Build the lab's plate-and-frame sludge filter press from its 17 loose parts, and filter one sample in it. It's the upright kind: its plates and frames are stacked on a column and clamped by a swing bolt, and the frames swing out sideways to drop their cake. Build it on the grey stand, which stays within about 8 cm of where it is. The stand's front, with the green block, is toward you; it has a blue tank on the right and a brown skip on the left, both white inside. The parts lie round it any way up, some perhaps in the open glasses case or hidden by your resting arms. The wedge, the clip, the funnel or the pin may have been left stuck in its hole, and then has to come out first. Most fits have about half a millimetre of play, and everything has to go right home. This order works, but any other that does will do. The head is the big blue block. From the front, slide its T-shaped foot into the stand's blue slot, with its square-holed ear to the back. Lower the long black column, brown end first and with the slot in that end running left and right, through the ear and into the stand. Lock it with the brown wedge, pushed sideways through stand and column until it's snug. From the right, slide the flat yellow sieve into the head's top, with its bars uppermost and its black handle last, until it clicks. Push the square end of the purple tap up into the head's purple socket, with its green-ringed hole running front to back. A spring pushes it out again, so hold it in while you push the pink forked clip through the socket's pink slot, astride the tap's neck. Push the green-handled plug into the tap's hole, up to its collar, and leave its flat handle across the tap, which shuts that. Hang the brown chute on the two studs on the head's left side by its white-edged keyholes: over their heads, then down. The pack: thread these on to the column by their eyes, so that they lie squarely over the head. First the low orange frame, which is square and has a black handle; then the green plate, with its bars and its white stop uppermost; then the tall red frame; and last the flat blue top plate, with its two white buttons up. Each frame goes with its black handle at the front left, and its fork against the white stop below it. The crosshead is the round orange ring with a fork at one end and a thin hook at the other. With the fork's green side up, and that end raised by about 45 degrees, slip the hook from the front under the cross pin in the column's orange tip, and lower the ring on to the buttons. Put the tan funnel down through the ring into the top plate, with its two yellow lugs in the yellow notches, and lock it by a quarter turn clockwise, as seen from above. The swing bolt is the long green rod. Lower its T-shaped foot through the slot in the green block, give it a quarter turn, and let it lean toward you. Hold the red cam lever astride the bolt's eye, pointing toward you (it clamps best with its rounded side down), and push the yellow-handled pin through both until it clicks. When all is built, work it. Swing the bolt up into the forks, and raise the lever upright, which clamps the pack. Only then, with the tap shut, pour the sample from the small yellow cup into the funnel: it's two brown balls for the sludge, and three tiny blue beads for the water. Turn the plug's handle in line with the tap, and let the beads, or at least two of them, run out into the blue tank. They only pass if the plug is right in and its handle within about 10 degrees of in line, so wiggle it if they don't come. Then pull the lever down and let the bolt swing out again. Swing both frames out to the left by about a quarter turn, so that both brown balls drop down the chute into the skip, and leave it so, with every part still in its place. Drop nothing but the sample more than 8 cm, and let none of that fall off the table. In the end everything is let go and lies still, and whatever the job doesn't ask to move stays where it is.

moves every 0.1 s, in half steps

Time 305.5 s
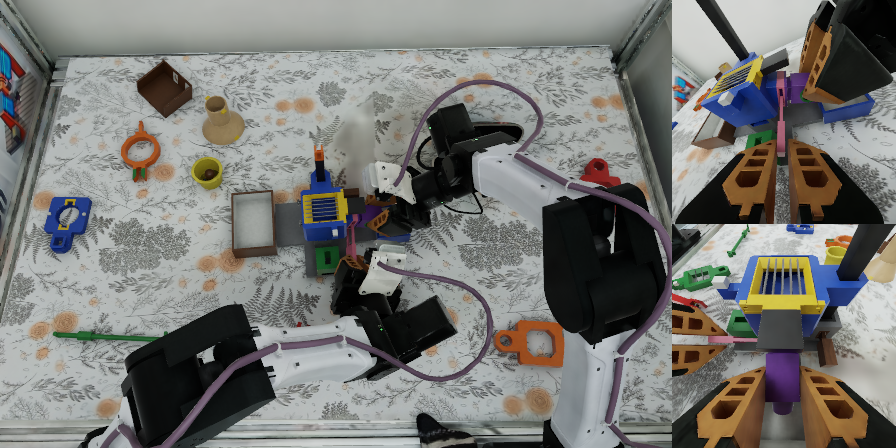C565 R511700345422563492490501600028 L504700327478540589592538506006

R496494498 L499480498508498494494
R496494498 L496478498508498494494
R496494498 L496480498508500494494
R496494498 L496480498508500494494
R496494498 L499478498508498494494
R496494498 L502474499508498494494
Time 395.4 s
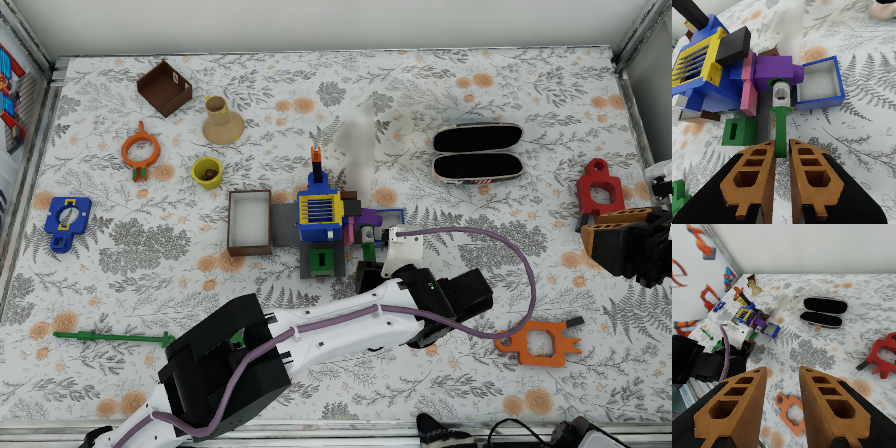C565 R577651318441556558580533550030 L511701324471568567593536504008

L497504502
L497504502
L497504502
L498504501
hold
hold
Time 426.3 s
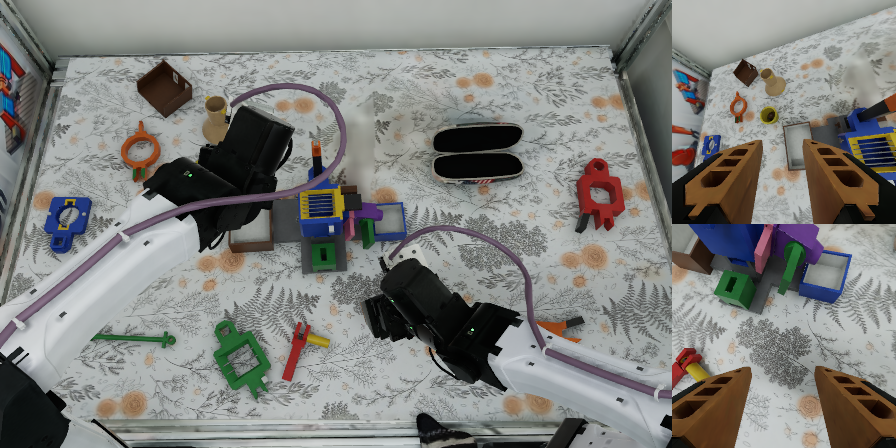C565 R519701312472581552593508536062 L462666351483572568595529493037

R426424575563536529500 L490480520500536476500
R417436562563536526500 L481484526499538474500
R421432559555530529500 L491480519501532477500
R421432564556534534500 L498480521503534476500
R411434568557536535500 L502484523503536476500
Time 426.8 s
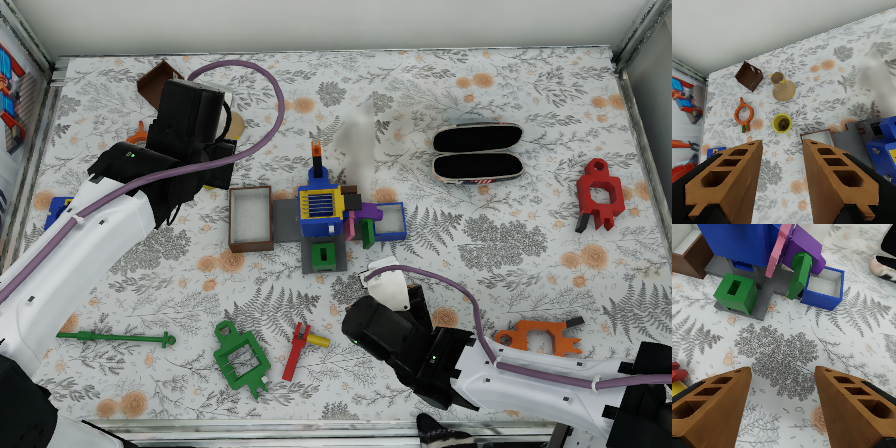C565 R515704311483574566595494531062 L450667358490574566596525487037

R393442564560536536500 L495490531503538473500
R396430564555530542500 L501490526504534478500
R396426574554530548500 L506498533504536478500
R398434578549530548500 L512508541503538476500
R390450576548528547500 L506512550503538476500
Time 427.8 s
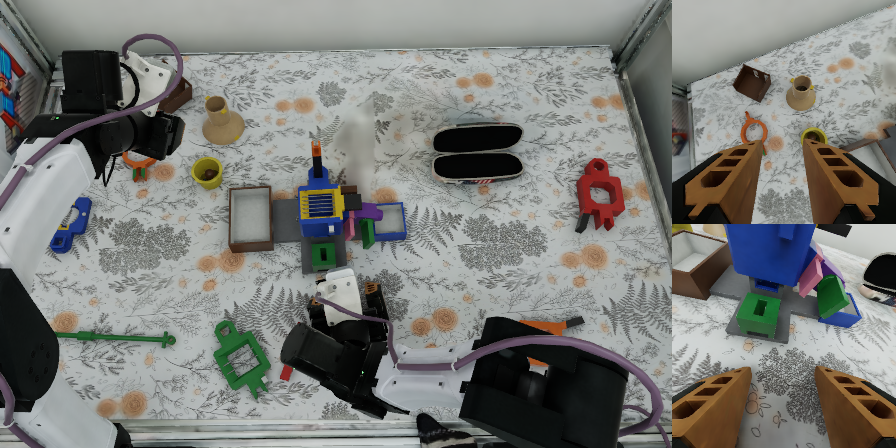C565 R502709316497555583597481516062 L428676376509577563595513470037

R443446541523510543500 L515502546509532479500
R443446541523510543500 L522500551511534477500
R445446537522510541500 L517504562513534476500
R452448532520508538500 L522502548511532477500
R461456525517506534500 L523508545511530477500
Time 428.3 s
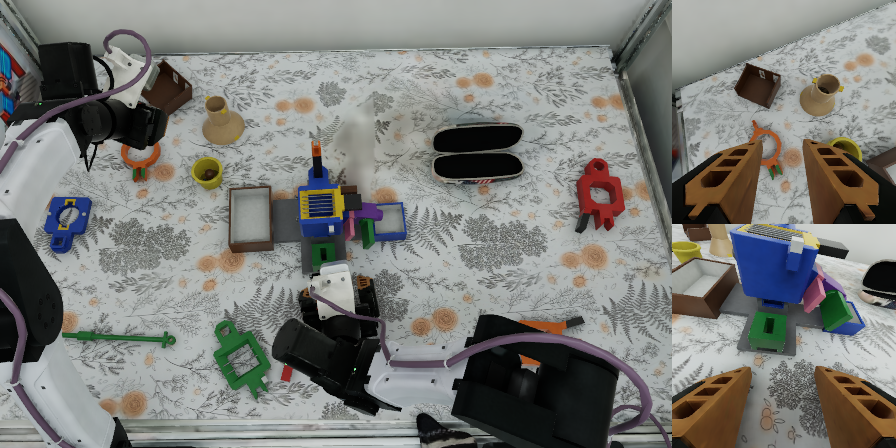C565 R499707319496551586598487512062 L420683384515577561593510465037

R470468519513502528500 L528510549511532477500
R475476513509500523500 L525516559511532477500
R479482508506500518500 L528510546511528477500
R483486507505500514500 L529516541509528479500
R489490505504500509500 L536514540509526479500
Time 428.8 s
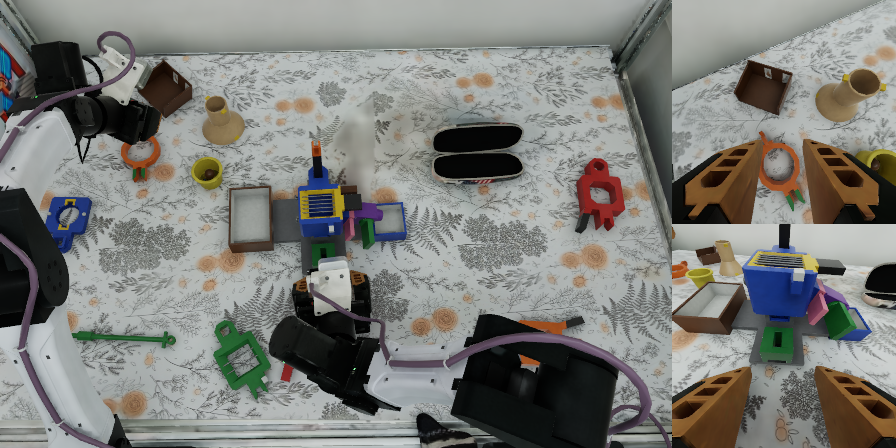C565 R495703320492546588599496511062 L414693394522577560591506459037

R492494503502500506500 L540514545511526477500
R497496502 L540516535509524479500
L543510526508524480500
L545498525510522480500
L548490522510522480500
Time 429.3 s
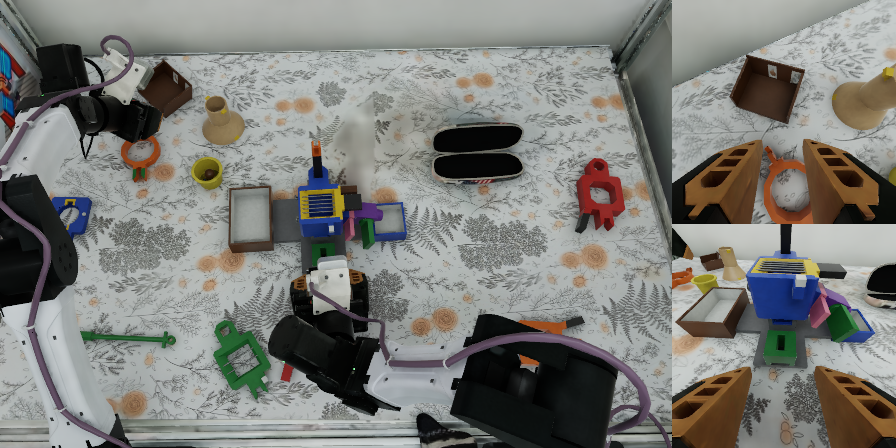C565 R495703321491546589599498511062 L412701400525576559589505455037

L548488520510520480500
L549490517509520481500
L548490515508518480500
L548490515508518480500
L548490515508518480500
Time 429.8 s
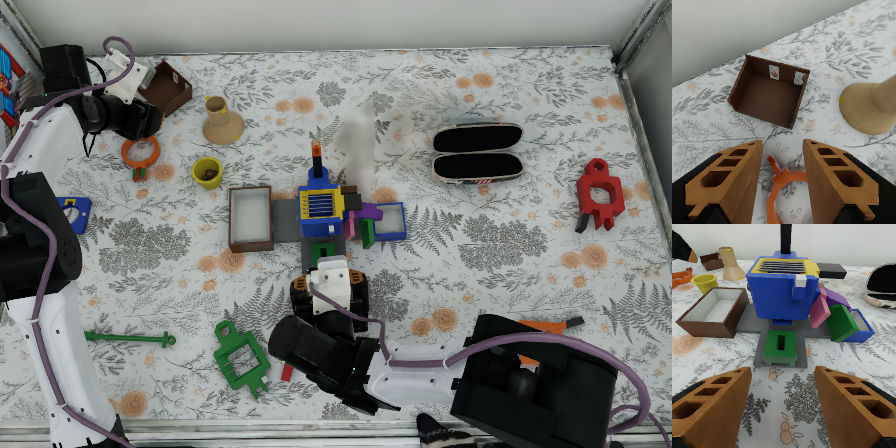C565 R495703321491546589599498511062 L412704402527576559589505454037

L547488511508518480500
L549484507507518483500
L550480504507518483500
L551476506507518483500
L551476506509518481500
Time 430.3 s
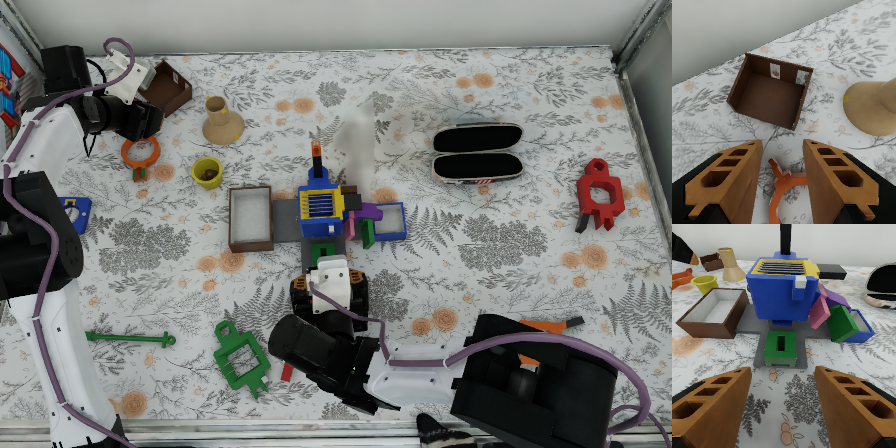C565 R494703321491545589599498511062 L411704403527576560589504454037

L550478504506518481500
L548482502506516481500
L540484501504514485500
L530490498503510488500
L522492499503508490500
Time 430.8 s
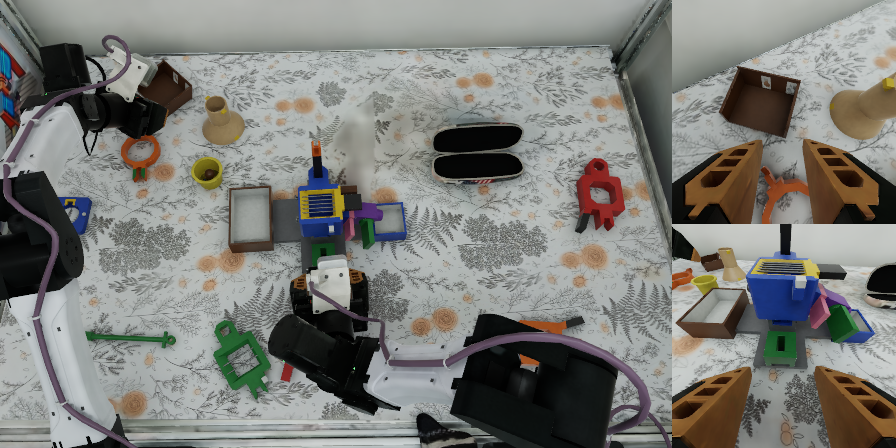C565 R494703321491545589599498511062 L415702403535572560586500450037

L516494498501504494500
L512496499
L507498500
L504500499
hold
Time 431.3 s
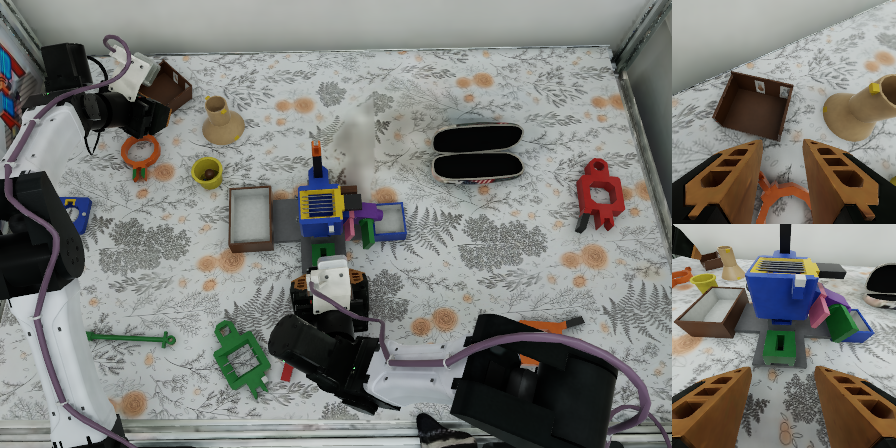C565 R495703321492546589599498511062 L416702403537571559585499448037

hold
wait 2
L504510509503498500500
L512520521506498501500
L513522518
L514534520
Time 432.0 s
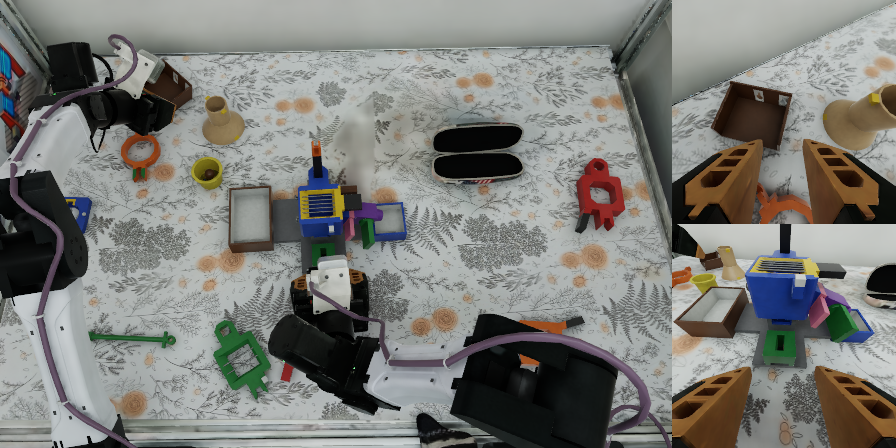C565 R495703321492546589599498511062 L419702406538569562585500447037

L508538519
L503532518
L500522520
L498512521
L497508524505496504500
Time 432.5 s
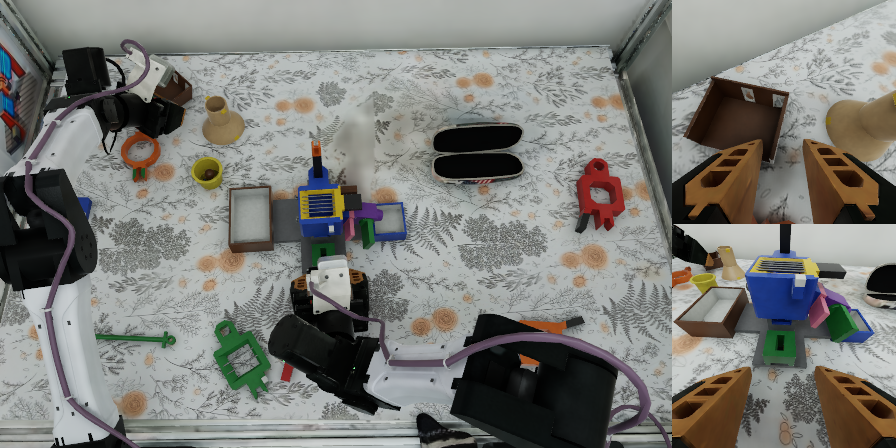C565 R495703321492546589599498511062 L421707408539569561585499447037

L496510518502496503500
L496516515
L497518517
L497518517
L495514513
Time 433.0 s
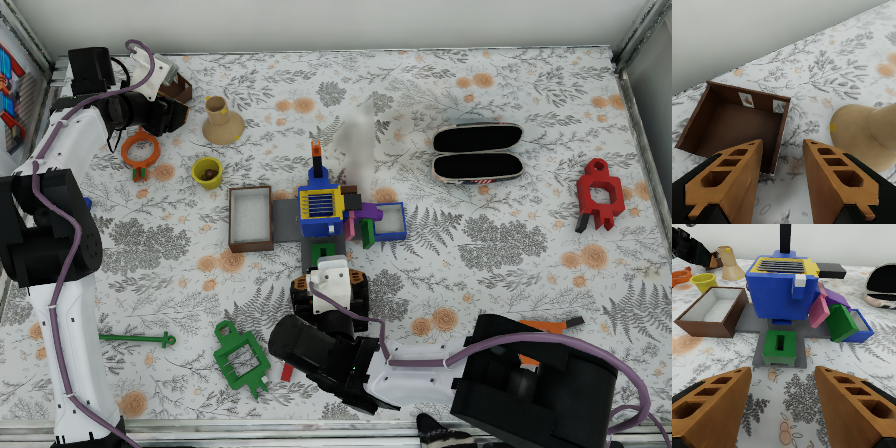C565 R495703321492546589599498511062 L422708410539569561585499447037

L493510510501496504500
L491508509501494504500
L489506508501494504500
L490506507501494504500
L489508505498496504500
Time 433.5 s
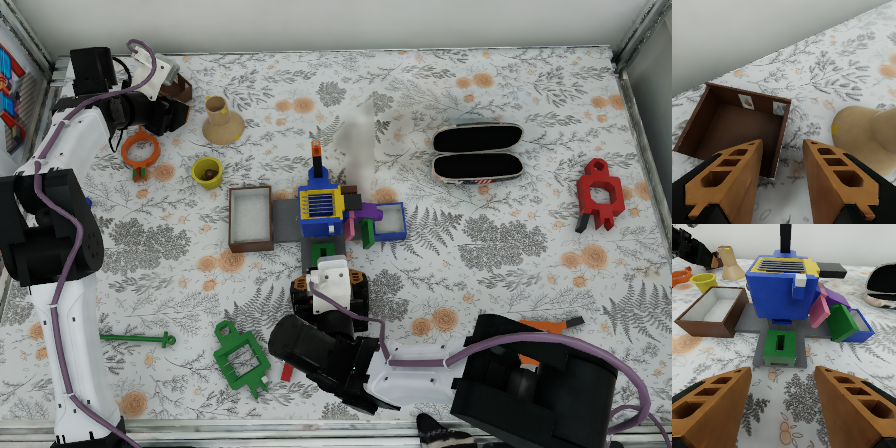C565 R495703321492546588599498511062 L422709410539568562585500447037

L492508506
L493508505
L496508498
L498506494
L499504496
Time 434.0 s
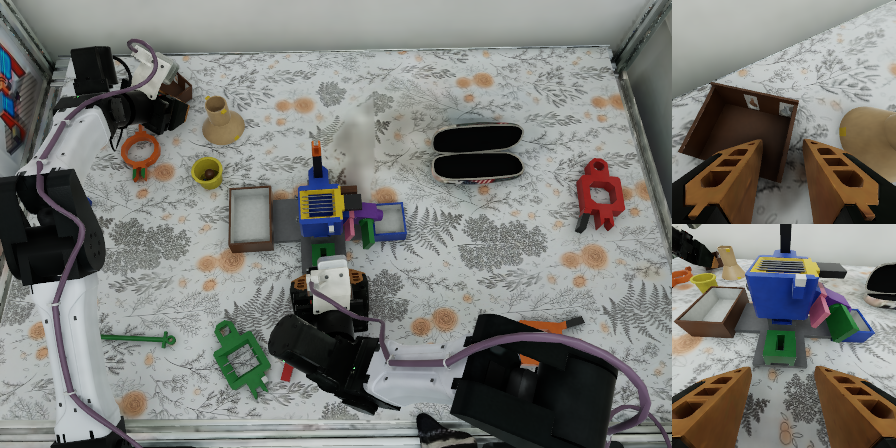C565 R495703321492546588599498511062 L421709412537569563585502448037

L501502494
L499502496
L499502496
hold
hold
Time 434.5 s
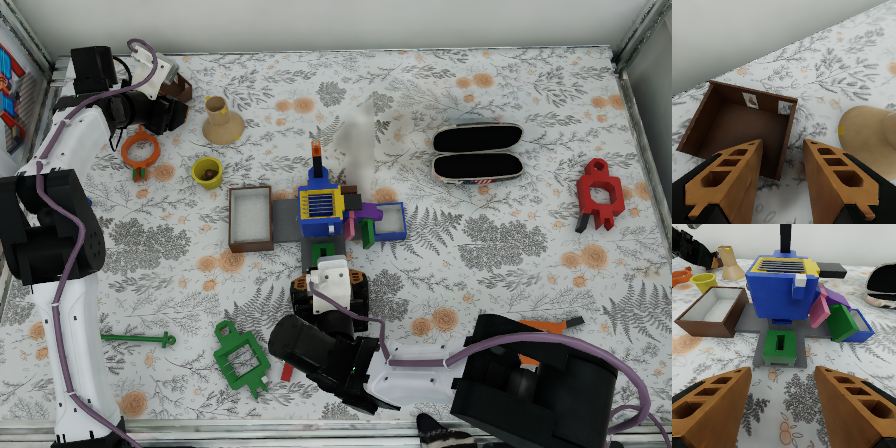C565 R495703321492546588599498511062 L421710411537570562585501448037

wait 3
L503498500
L504496499500500497500
L503496500
L504496499
L504496499
L504498499
L504496499500500497463
L503498500500500497463
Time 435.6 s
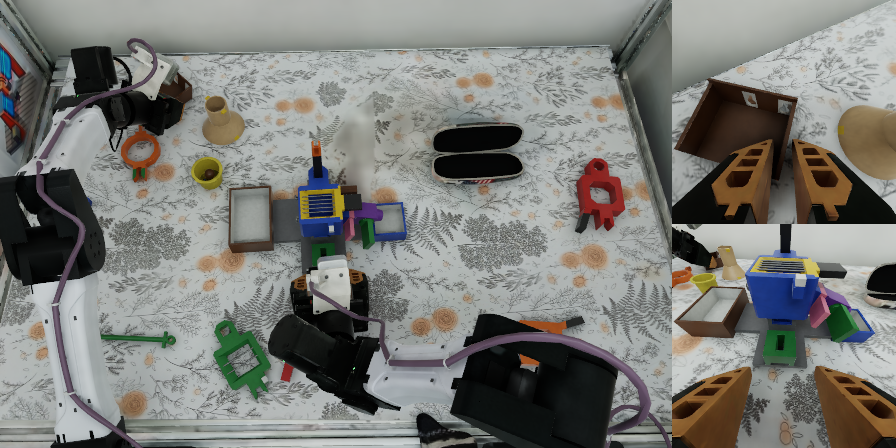C565 R495703321492546588599498511062 L421710411537570561586500448009

L503498500502502499485
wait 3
L503488500
L503478500
L503458500
L503438500
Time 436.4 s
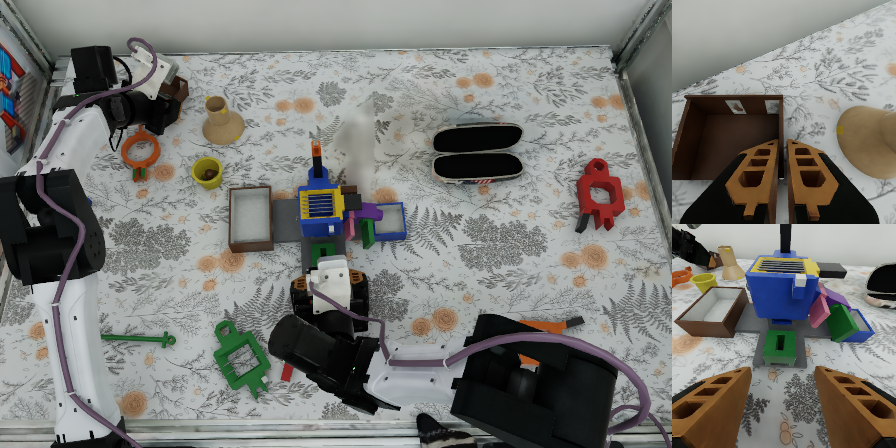C565 R495703321492546588599498511062 L422710411537570561586499449004

L504420502
L502406503
L502416503
L503432500
L503444500
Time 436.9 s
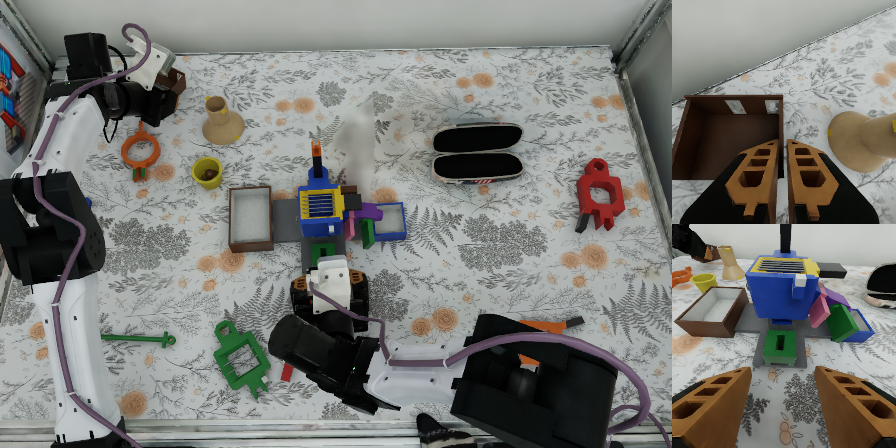C565 R495703321492546588599498511062 L422704411538571559586498448004

L502444503506502501497
L502442506508502501497
L503442508510502500497
L501454504508500501497
L502458503507500500497
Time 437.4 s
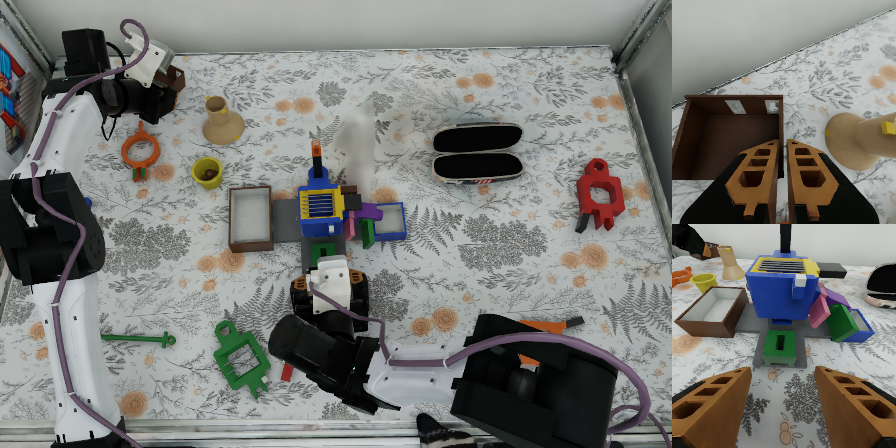C565 R495703321492546588599498511062 L422702411538571559586498448004

L502460503507500500497
L502470503
L501488502
hold
L502510499
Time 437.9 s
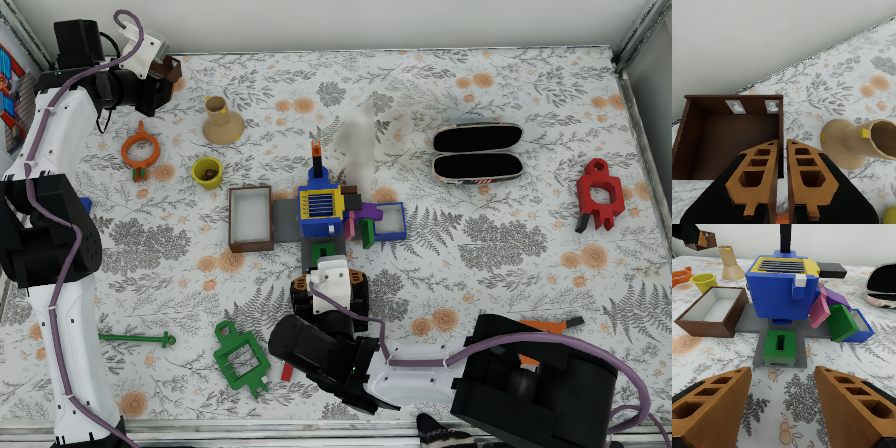C565 R495703321492546588599498511062 L422696411538569562586500448004

L502510499
L502510499
L500510500
L500510500
L502510499
L502510499
L500510500
L500508500
L500506500
L500506500
R498506511501502502500 L510484483500506500497
R495512523501506502500 L521460468500512497497
R492516530500508503500 L525440460503516498497
R493522527500506503500 L534414451510522497497
R498532518 L542408438512526496497
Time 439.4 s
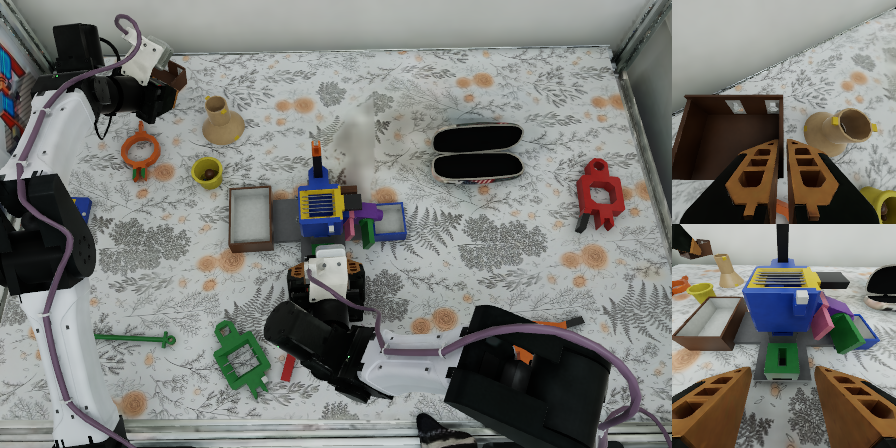C565 R494702325494545589600500507062 L426693404543569558582496443004

R500534514498504497500 L548418429509530496497
R495528511 L536442450509524496497
R493522510 L539458448508526497497
R497522507 L540470435505528497497
R500526507 L547468422507530495497
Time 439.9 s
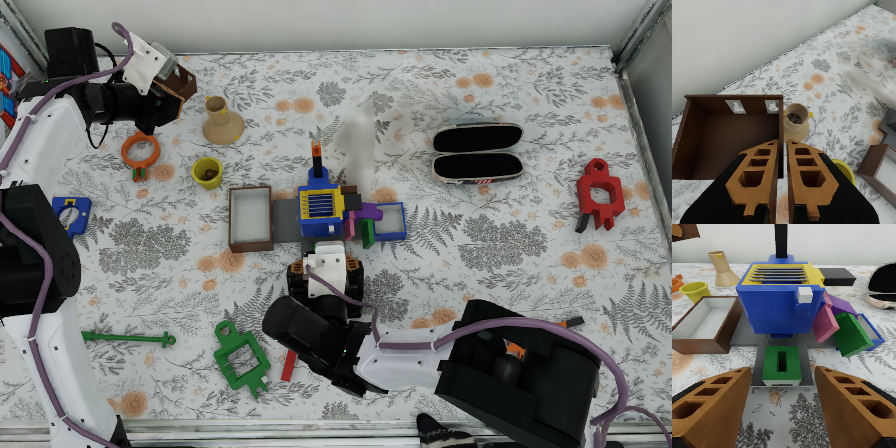C565 R493703327495545589600500506062 L433686392554566552573494432004

R499526506 L540462442509526496497
R497524507 L540458442511528495497
R495522506 L542462438511530495497
R496524508 L547474422510532493497
R496524508 L539476438508526494497
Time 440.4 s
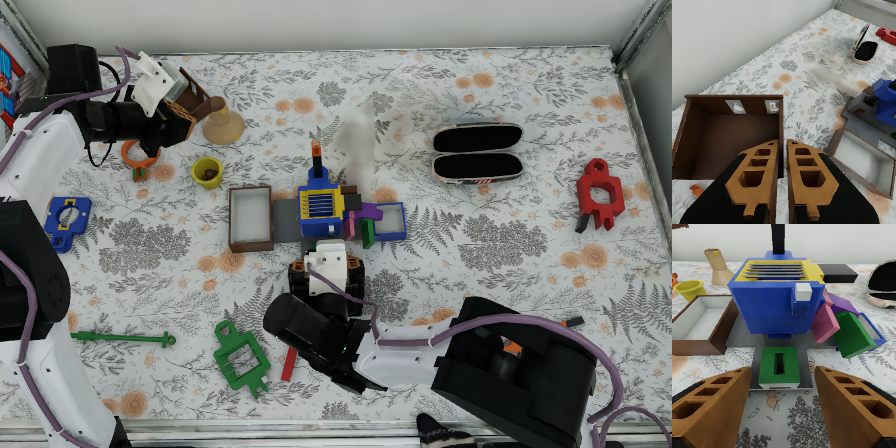C565 R494704328496546589600500505062 L441682380564563545562493422004

R495522506500498500464 L543478437508528494497
R495520506500498500464 L544480434511530495497
R495520506500498500480 L549486418510532493497
R499520506500500497488 L538484436508526494497
R499520506500500497488 L539486438510528493497
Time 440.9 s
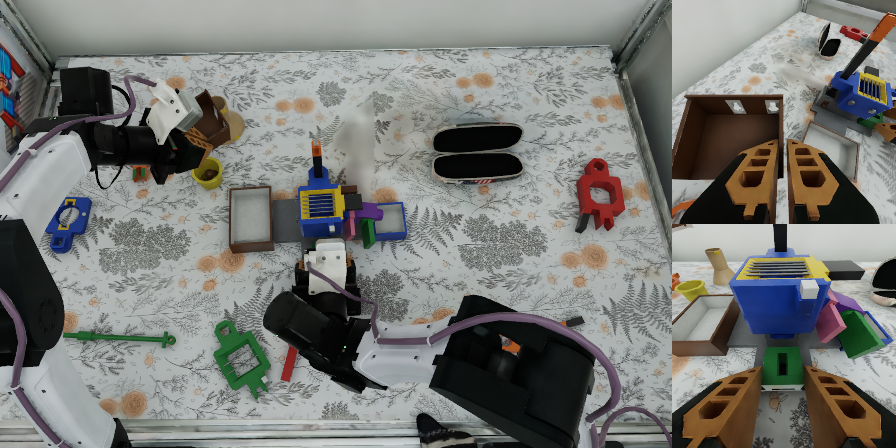C565 R493705328495546589600501506038 L449681367572559536549493413004

R499520506500500497488 L541492434510528493497
R499520506 L547502417509532491497
R499520506 L539496438507526493497
R499520506 L539498440509528491497
R501520504 L538504436510528490497
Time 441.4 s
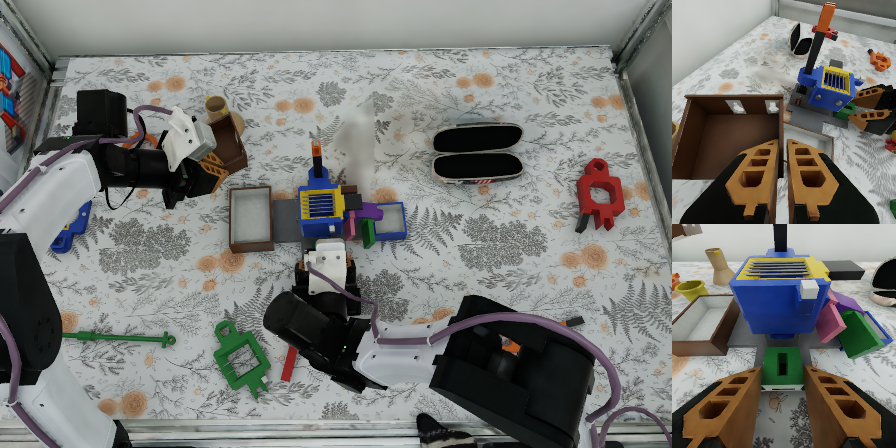C565 R493705328495546589600501506038 L456684356579556526535494407004

R499520506 L543516420507530490497
R499520506 L536508437507524493497
R499520506 L535512446509524491497
R499520506 L530516452510522490497
R499520506 L529524447509522491497
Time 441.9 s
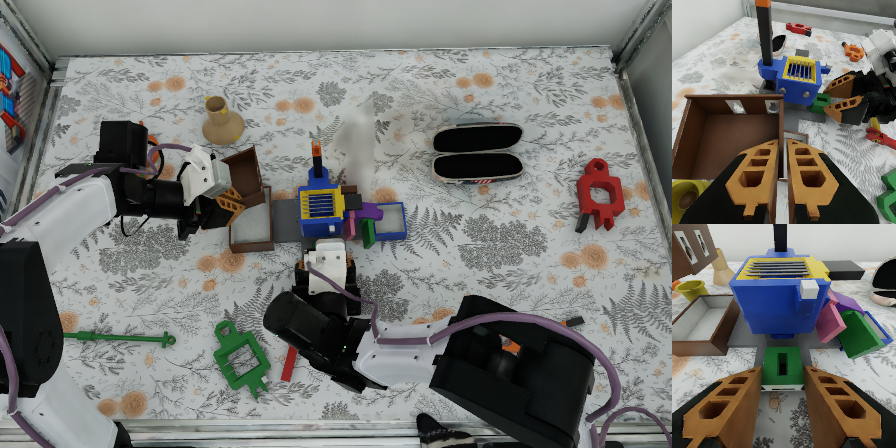C565 R493705328495546589600501506038 L462690343583553516522494403004

R499520506 L528520453507520493497
R499520506 L524514465509516491497
R499520506 L519512474507514493497
R499520506 L515512480505510494497
R499520506 L513510483503510493497
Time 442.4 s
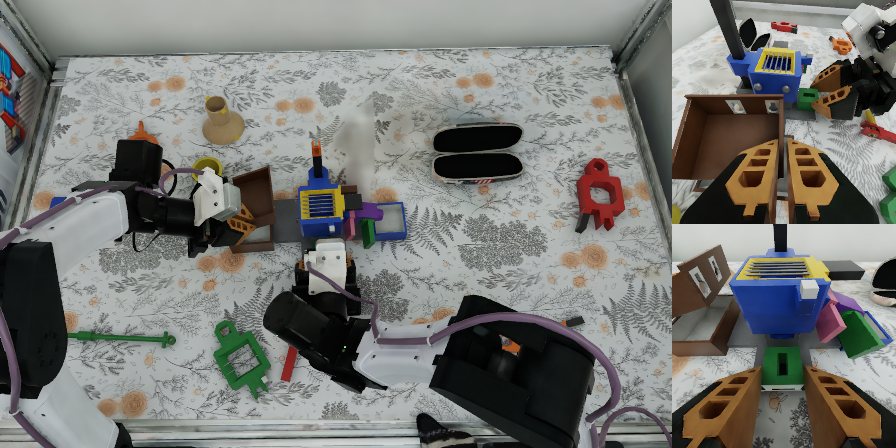C565 R493705328495546589600501506038 L466694338585551511515497401004

R499520506 L513514481501508494497
R499520506 L510510483498506494497
R499520506 L511510485497506495497
R501520504 L513506491497504495497
R499520506 L516504491497504495497
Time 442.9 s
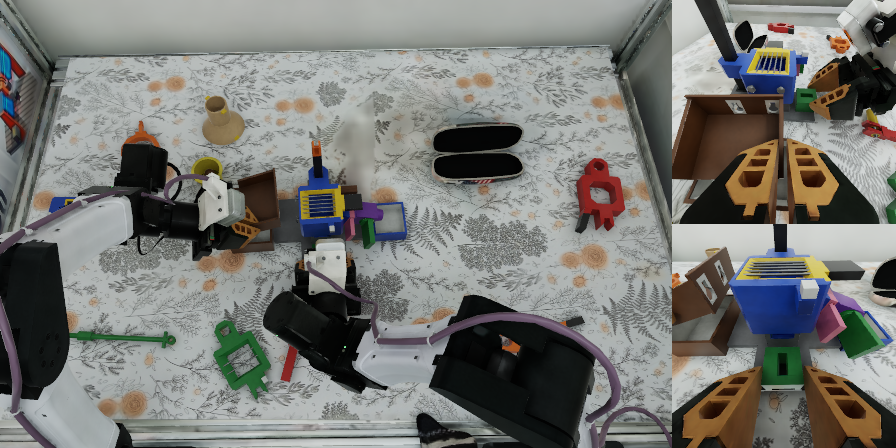C565 R493705328495546589600501506038 L468695337586550511512500401004

R499520506 L519506492495504496497
R499520506 L513506491492502496497
R499520506 L507508490490502497497
R499520506 L503508490490500497497
R499520506 L502508489490500497497
